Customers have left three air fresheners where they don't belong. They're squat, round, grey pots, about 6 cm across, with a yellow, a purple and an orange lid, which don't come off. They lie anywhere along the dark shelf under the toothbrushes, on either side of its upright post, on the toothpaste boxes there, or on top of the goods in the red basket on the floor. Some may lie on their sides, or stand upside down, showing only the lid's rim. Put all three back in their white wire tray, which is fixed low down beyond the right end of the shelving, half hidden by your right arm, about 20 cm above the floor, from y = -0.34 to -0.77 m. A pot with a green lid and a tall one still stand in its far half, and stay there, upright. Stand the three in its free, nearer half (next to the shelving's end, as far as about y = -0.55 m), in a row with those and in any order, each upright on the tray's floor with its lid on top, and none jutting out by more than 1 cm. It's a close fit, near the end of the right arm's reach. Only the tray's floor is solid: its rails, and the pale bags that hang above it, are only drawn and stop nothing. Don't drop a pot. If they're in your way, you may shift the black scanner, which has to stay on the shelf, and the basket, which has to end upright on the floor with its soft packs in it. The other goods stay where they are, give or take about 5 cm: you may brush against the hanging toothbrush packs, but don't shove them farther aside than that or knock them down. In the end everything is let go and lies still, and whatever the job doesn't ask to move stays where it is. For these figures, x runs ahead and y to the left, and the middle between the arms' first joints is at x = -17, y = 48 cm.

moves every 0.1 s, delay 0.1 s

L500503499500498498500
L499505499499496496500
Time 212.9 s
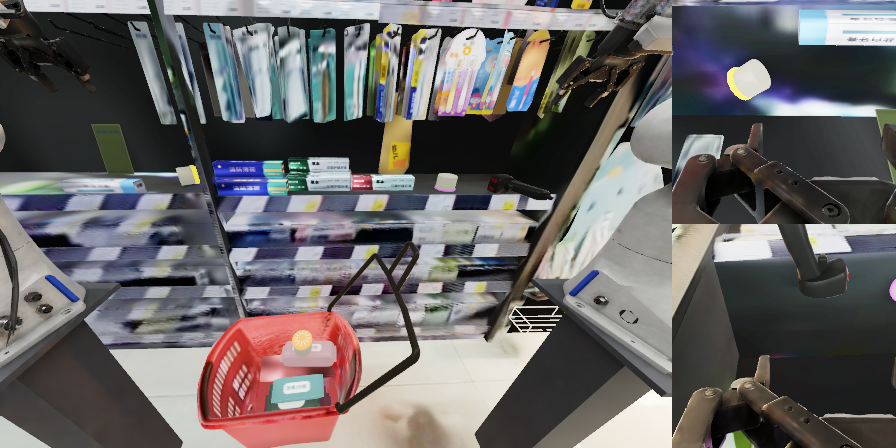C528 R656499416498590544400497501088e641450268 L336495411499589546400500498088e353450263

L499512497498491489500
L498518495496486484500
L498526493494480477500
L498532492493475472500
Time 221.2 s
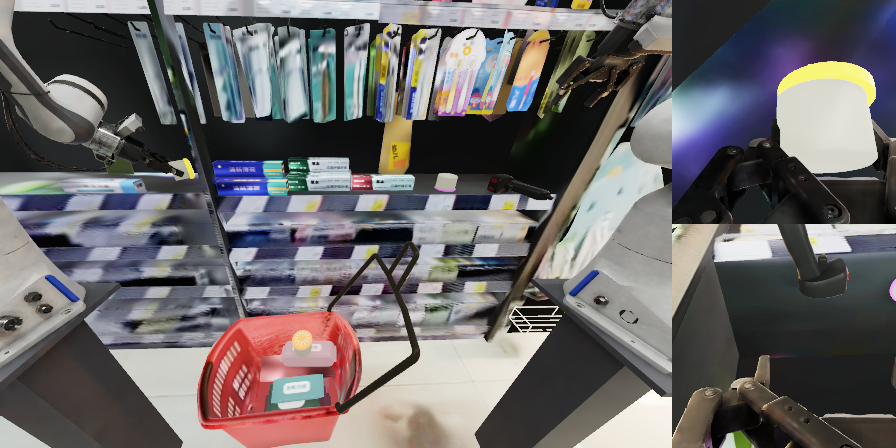C528 R656499416498590544400497501088e641450268 L361554449559563550559508420063e349426343

L499503502
L499502502
L499501503
L499500503
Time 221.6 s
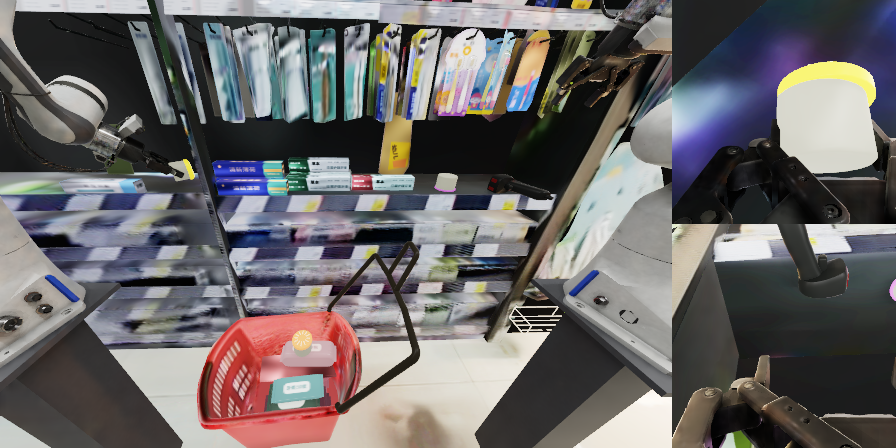C528 R656499416498590544400497501088e641450268 L361555448559563550559508420063e349426344

L500499503
L500499502
hold
hold
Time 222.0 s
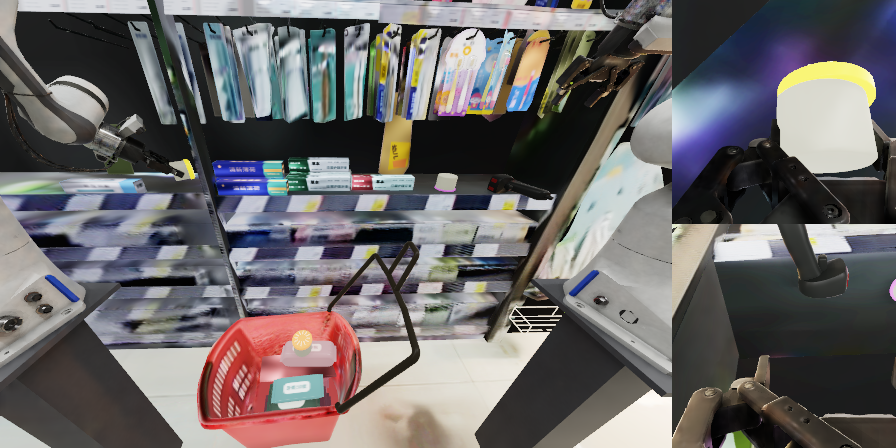C528 R656499416498590544400497501088e641450268 L360555449559563550559508420063e349426344

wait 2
R494499499500497500500 L501499494500502499490
R487498498501494499500 L502498488500503498490
R469494495502485498500 L505494471500507494490
R452491491503478497500 L509491454500511491490
R432486484505468496500 L512487431500515486490
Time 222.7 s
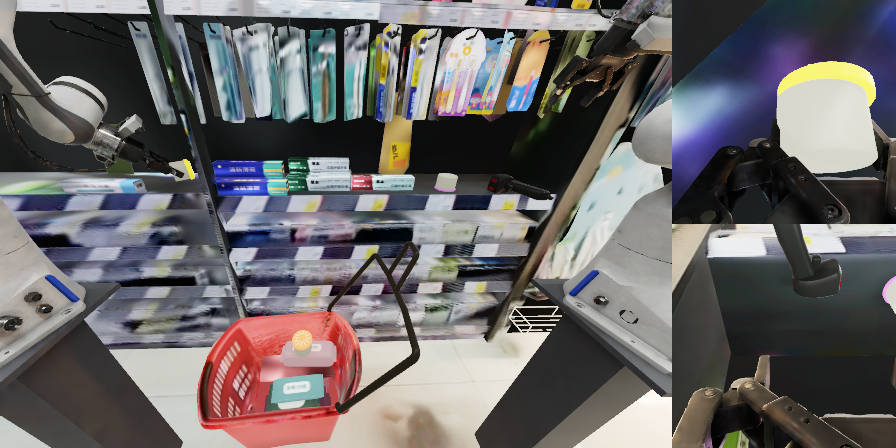C528 R652499416496590544400498495088e644450268 L361555447562562548557507418063e348426344

R418484477506461496500 L515481415501517483490
R411482469508457496500 L520478404501519480490
R409482465509455496500 L524478400500519479490
R410483460510454496500 L531485401497520479490
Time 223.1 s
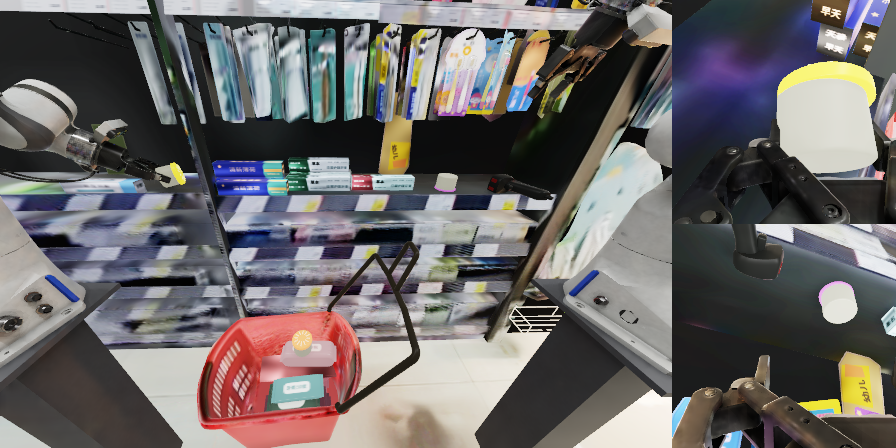C528 R629494412484588545409504460088e657455266 L364554427577553536543498410063e345425339

R412483457510454496500 L536492403495520479490
R415484453511454496500 L545498408492522479490
R417485450512455497500 L551503413490524478490
R420485448513455498500 L557506419489526479490
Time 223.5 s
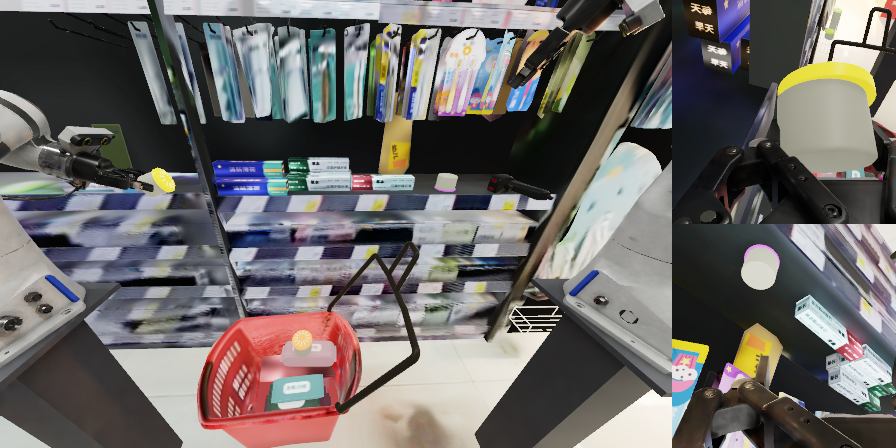C528 R602490401467585542436513424088e675460269 L374552401592537516523486404063e343425337

R421485447514455499500 L561509423487527479490
R423487444515456500500 L567509426486527481490
R424488442515456501500 L570508427486527481490
R425491440516457502500 L571503430487524482490
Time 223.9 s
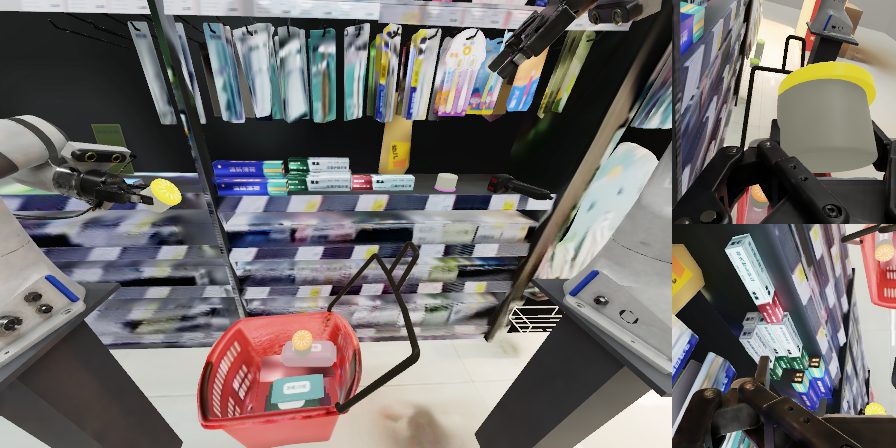C528 R578485385451580534474524406088e690461279 L391554380598519490496474403063e346429351

R426493439516457502500 L572499435487521482490
R426498438516458503500 L574494439488518484490
R427502438516459503500 L575490442488517486490
R427511439515462505500 L577483448489515489490
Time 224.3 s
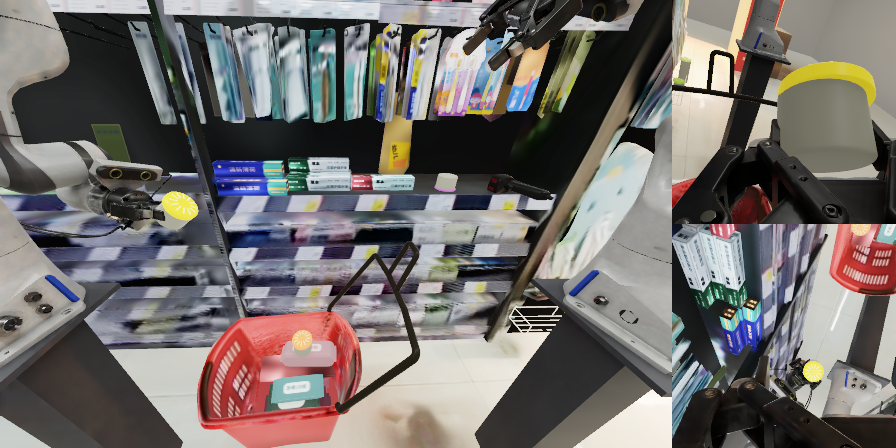C528 R556483367437574523513540409088e699457295 L412556362595503469472466410063e355435366

R428518441515464506500 L578478452490514491490
R435527452512471506500 L580471460491511493490
R442532462510477505500 L580466466491510495490
R457529478507485504500 L581461472491509497490
